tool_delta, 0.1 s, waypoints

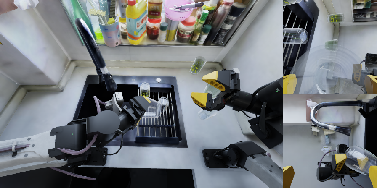R 191 314 210, -93 0 37, 0 100 1, 90. L 6 399 176, 69 32 65, 30 -94 16, 81. Camera 584, 0 86 51, 100 0 0

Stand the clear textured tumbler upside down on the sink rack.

R495510496499497502501 L498545523485512494487
